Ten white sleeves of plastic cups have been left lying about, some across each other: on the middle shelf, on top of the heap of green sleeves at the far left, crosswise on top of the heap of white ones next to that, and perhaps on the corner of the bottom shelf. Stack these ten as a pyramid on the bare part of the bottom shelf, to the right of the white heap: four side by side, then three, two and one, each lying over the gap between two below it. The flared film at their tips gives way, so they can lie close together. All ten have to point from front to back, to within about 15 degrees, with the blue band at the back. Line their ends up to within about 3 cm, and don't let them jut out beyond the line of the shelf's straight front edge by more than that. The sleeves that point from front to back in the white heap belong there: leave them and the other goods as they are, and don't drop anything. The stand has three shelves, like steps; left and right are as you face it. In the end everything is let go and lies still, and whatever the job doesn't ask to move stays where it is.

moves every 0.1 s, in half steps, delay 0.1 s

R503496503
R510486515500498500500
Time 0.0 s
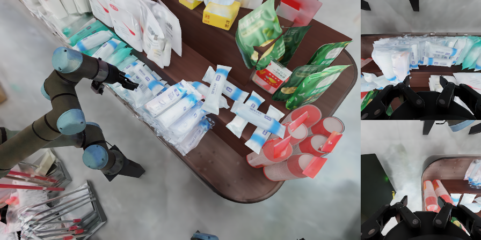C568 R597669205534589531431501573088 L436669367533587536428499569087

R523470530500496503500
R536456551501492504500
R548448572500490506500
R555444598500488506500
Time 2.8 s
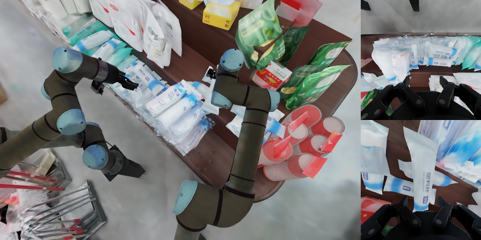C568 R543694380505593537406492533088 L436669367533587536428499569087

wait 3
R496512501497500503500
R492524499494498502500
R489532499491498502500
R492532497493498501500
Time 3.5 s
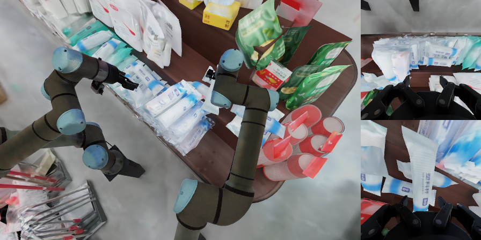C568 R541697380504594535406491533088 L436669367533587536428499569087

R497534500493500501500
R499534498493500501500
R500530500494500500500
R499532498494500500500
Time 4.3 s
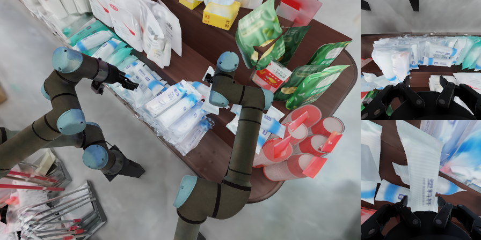C568 R541707380503596528406494533088 L436669367533587536428499569087

R500500500498500501460
R502506499498500501460
R502498499500500500460
R502500499500500500460
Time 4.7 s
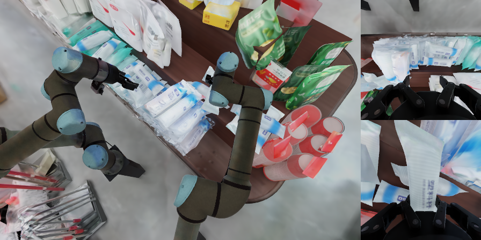C568 R541708380503596527406493533069 L436669367533587536428499569087

R502496499500500500460
R499486496502498499460
R498478494504494499490
R495468488504492499490
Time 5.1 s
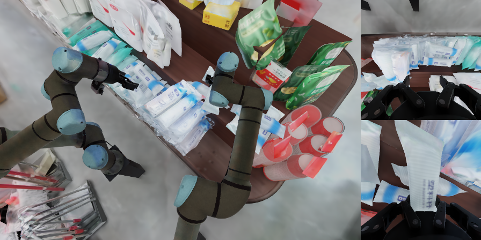C568 R541707379503596528405494532069 L436669367533587536428499569087

R494460490506490500490
R495464488506492500490
R498476494504494499490
R499486496
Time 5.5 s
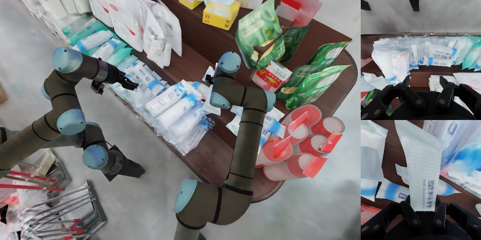C568 R540702377501595530404493527069 L436669367533587536428499569087

R500494500
hold
R498494501
R498494501
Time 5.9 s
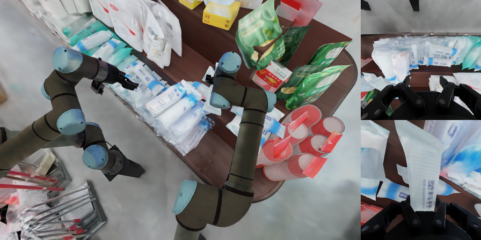C568 R540701378502595530404493527069 L436669367533587536428499569087

R500496500
hold
hold
R500496500
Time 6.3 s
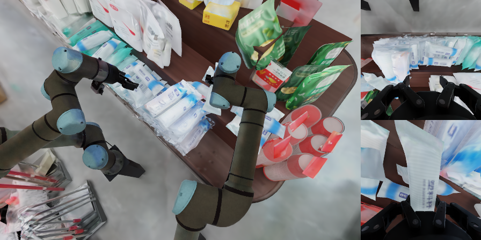C568 R540702378502595531404493527069 L436669367533587536428499569087

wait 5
R499498496
R496494483498504501490
R492488462494506502490
R486484441493508504490
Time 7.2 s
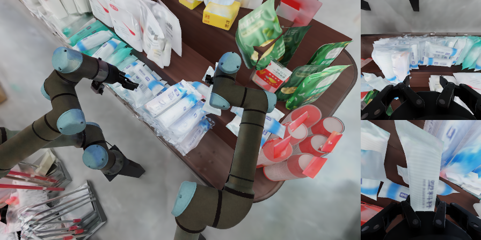C568 R539700376502595530404493528069 L436669367533587536428499569087

R481482419490510503490
R475482400488512505490
R472482382487514503490
R467486363485514505490
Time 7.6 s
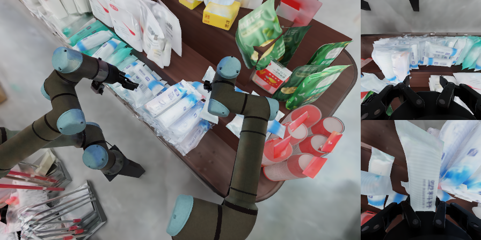C568 R535696358501597523407493535069 L436669367533587536428499569087

R464492347485514505490
R459500335485516505490
R460510327484516503490
R458518322484516503490
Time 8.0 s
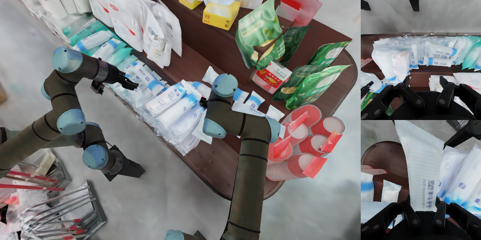C568 R529695333501599515410494544069 L436669367533587536428499569087

R457528324484514503490
R458534328486514502490
R463536342487514500490
R467538360487512500490
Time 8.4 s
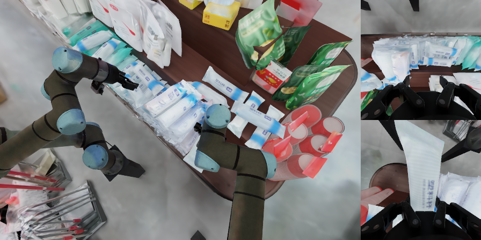C568 R521701299500600505415498553069 L436669367533587536428499569087

R471536383490510501490
R479530410493506501490
R486520444
R495510475
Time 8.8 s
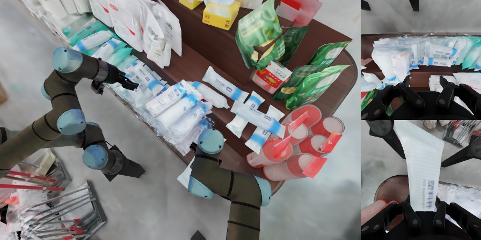C568 R517706281500600501418500557069 L436669367533587536428499569087

R499504493
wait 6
R501508504
R507526515502502499490
R515550530503504497490
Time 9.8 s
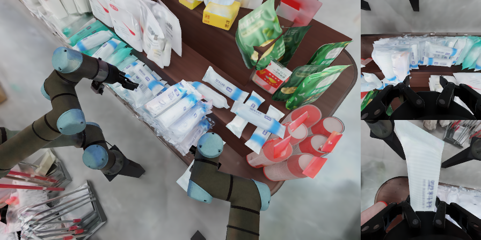C568 R517707281500600501418500557069 L436669367533587536428499569087

R521576543503506495490
R526598552505506493490
R530618553506506492490
R531632552509506492490
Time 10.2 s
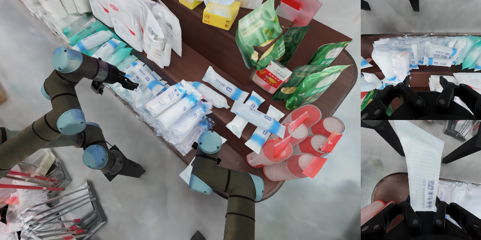C568 R521723289504600504420501560069 L436669367533587536428499569087

R533642548511508491490
R531648539511510491490
R529648528511510491490
R526644518511510491490
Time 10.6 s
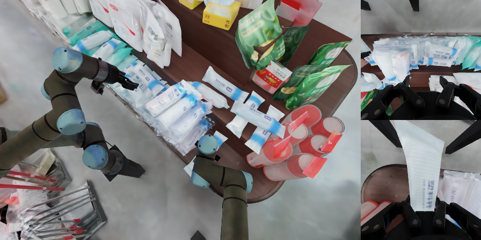C568 R527749297510599510424501565069 L436669367533587536428499569087

R523634509511508491490
R518624500509508492490
R516610491508508493490
R512594487508508493490
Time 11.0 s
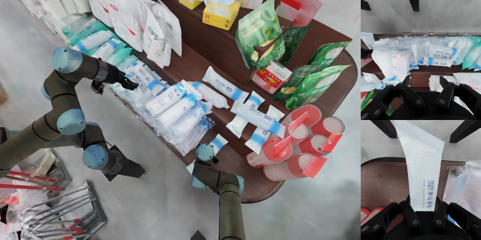C568 R531771298515598516427500568069 L436669367533587536428499569087

R511574485508506493490
R505554488506504495490
R502534490
R502516496
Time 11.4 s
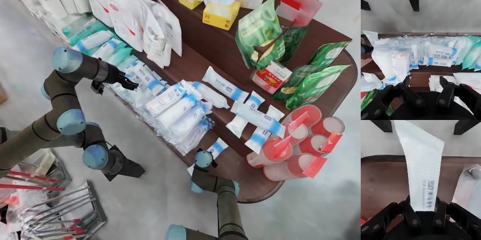C568 R532782295519596519429500571069 L436669367533587536428499569087

R499506498
R500502500
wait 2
R501508510
R503516519
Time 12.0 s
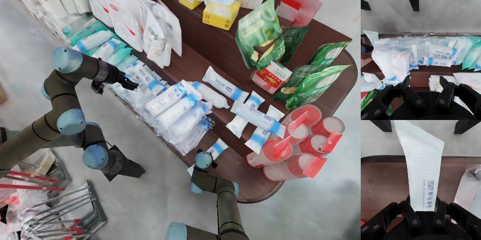C568 R532783295519596519429500571069 L436669367533587536428499569087

R503520529
R503520529
R503518529
R504520526
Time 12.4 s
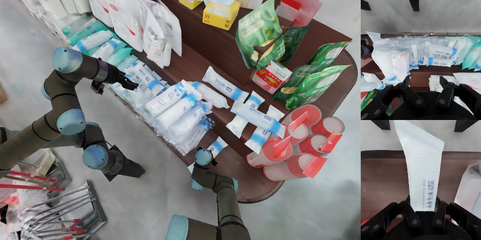C568 R533787300519596519429500571069 L436669367533587536428499569087

R503516521
R500512513
R500508506
R500506500500500500514
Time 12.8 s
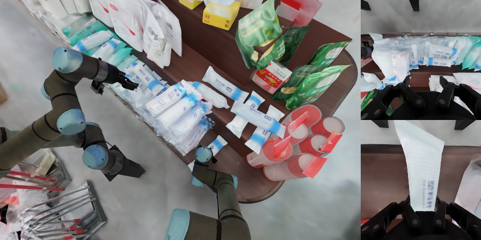C568 R533789303519596519429500571069 L436669367533587536428499569087

R500504500500500500505
R500500500500500500505
R500498500
R500486500
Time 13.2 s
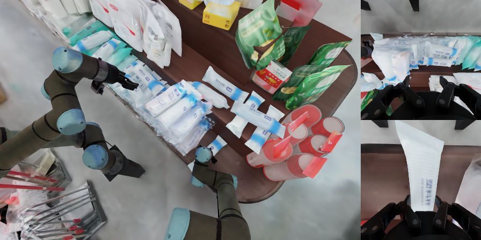C568 R533790303519596519429500571073 L436669367533587536428499569087

R500474500
R500464503
R500464503
R500464503
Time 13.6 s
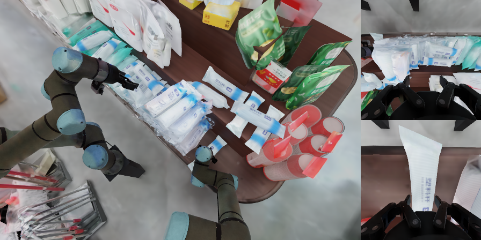C568 R533785303519596518429500571073 L436669367533587536428499569087

R500472503
R498472501500500500515
R497472500500500500515
R496468498502500499515
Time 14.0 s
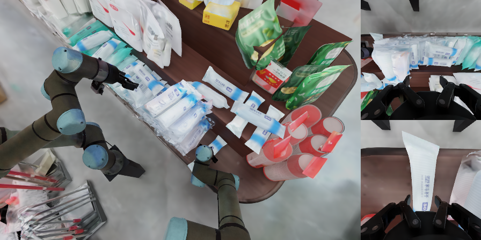C568 R533780302519597518429501571085 L436669367533587536428499569087

R497480500
R499492498
hold
hold
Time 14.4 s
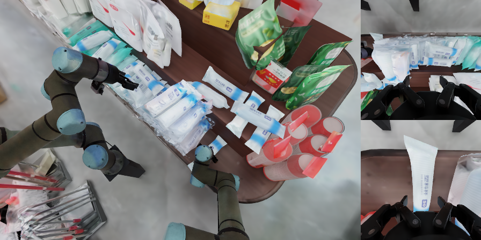C568 R533778302519596519429500571088 L436669367533587536428499569087

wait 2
R503494503
R509484508497494500500
R520468517493486501500
R532448525490478501500
R540430529489472502500
R547414528487466500500
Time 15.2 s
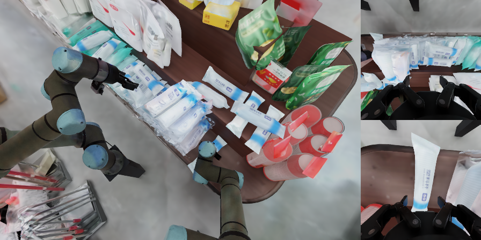C568 R537771306517597516422504562088 L436669367533587536428499569087

R553398525486460502500
R558382522486456502500
R559370513484454503500
R558360503485452505500
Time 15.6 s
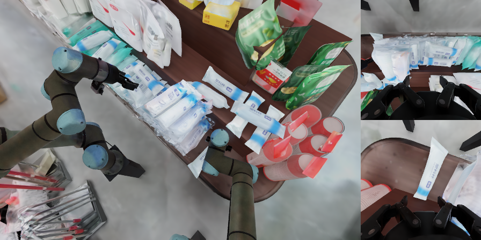C568 R547751309512599510408508539088 L436669367533587536428499569087

R553354491485452505500
R550350481488452508500
R542354472488454508500
R537360466491458508500
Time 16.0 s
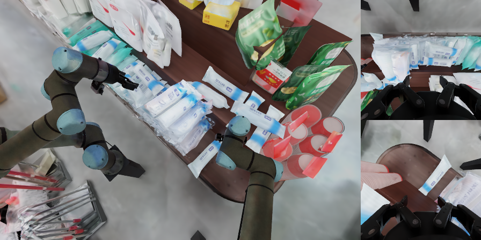C568 R556725307506600504401506509088 L436669367533587536428499569087

R527370461492462507500
R520384462495466507500
R514404464495472507500
R509428471497478505500
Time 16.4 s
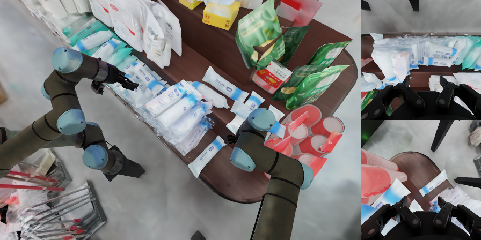C568 R560703300501600501401501486088 L436669367533587536428499569087

R504456480497488503500
R502478490498494501500
R502494499
hold
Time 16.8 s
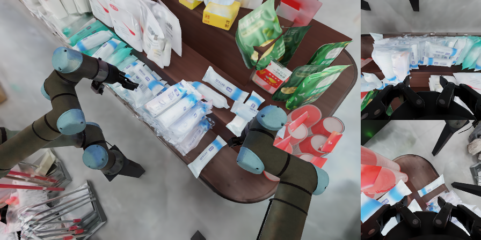C568 R561698297500600499402500481088 L436669367533587536428499569087

hold
hold
R505498506500498500500
R515492524500488500500
R531486545500476500500
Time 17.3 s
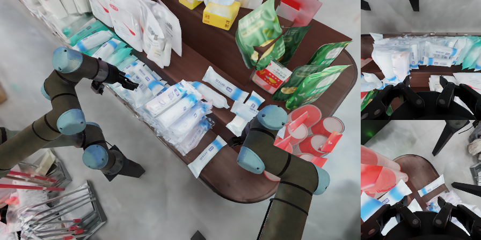C568 R562697299500600500402500479088 L436669367533587536428499569087

R547482567500464500500
R559482581500456500500
R565484592500448500500
R565488592500444500500
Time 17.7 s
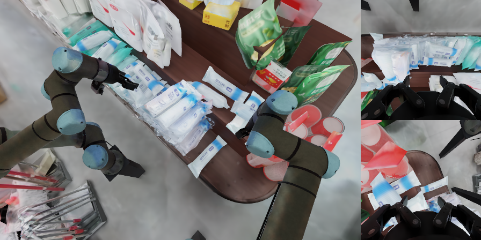C568 R571693312500600500411500455088 L436669367533587536428499569087

R565496589498442501500
R562502581498444501500
R555510571498448501500
R545512556500456500500
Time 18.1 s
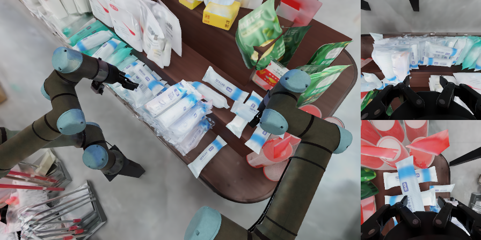C568 R583693327500600500432500426088 L436669367533587536428499569087

R534514539500466500500
R521508524500480500500
R509506511500490500500
R503504503
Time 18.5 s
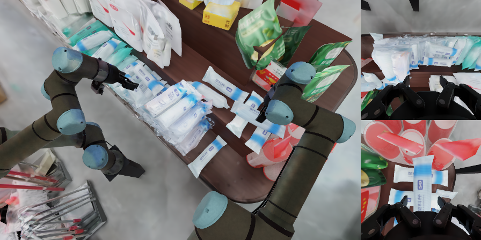C568 R587694333500600500445500417088 L436669367533587536428499569087

hold
hold
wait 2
R503508495
R506520492
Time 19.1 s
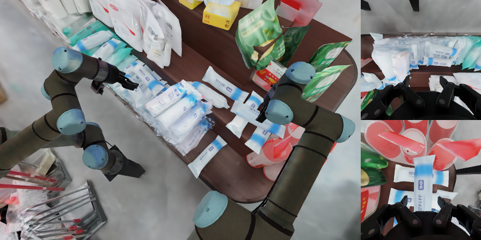C568 R587695333500600500445500416088 L436669367533587536428499569087

R508528488
R505530493
R502532496
R500532500
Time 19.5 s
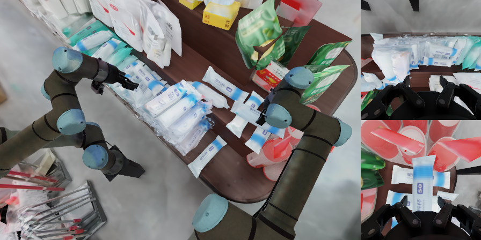C568 R588700331500600500445500416088 L436669367533587536428499569087

R500532500
R500528500
R500528500
R500524500
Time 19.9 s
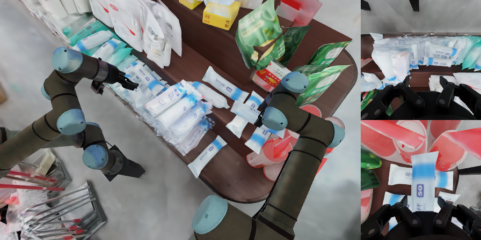C568 R588706331500600500445500416088 L436669367533587536428499569087

R500518500
R500510500500500500460
R500504500500500500460
R500502500500500500460
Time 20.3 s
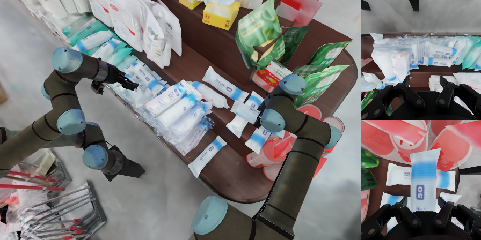C568 R588708331500600500445500416073 L436669367533587536428499569087

R500502500500500500460
R500500500500500500460
R500500500498500501460
R492490499498492501460
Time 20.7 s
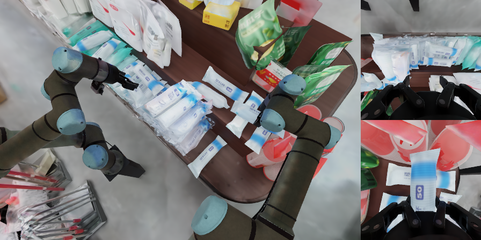C568 R588708331500600500445500416068 L436669367533587536428499569087

R487480500500486500490
R484478500500482500490
R482470500502482499490
R482470500500482500490
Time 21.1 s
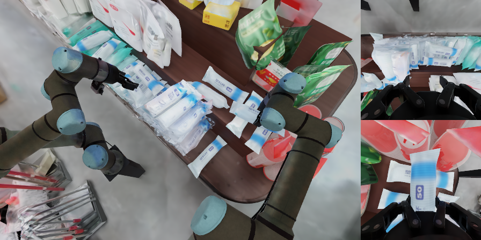C568 R586705331500600500453500412067 L436669367533587536428499569087

R482474500500484500490
R490482501500490500490
R494496500
hold
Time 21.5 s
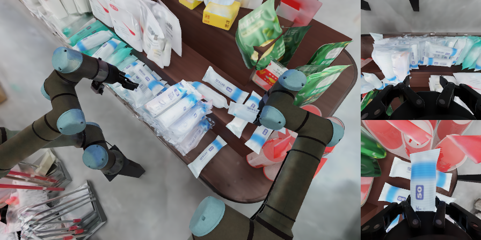C568 R584701331500600500460500409067 L436669367533587536428499569087

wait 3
R494498500500498500490
R479498491500490500490
R459498480500480500490
R438498464500468500490
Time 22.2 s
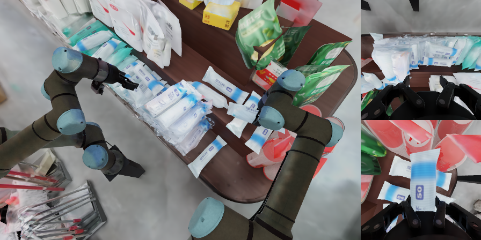C568 R581701329500600500465500407067 L436669367533587536428499569087

R419500451500460500490
R404504437500452500490
R392510424500448500490
R388518412500444500490
